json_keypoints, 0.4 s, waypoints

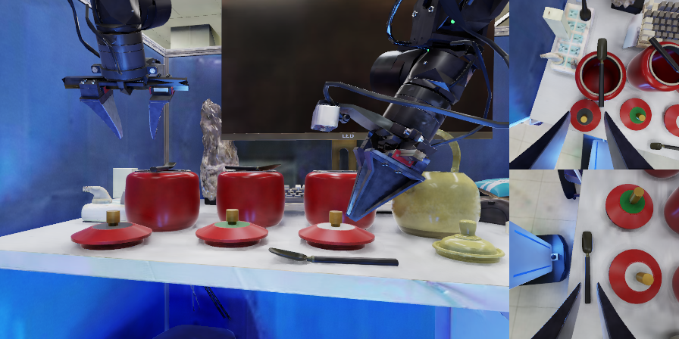R 339 -120 61, 6 50 -86, 100 -9 2, 23. L 467 182 159, 50 3 -87, 7 -100 0, 50. Camera -37 -8 116, 100 1 -3, 1 -100 1
{"right": {"points": [331.9, -179.9, 164.6, 318.0, -117.9, 60.6, 360.8, -121.7, 61.4]}, "left": {"points": [407.8, 177.8, 263.6, 469.9, 147.1, 159.5, 465.0, 216.8, 159.5]}}

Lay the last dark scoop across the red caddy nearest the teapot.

{"right": {"points": [332.4, -151.5, 117.5, 314.7, -89.4, 14.0, 358.5, -92.6, 13.9]}, "left": {"points": [407.8, 177.8, 263.7, 469.9, 147.3, 159.7, 465.0, 216.6, 159.7]}}
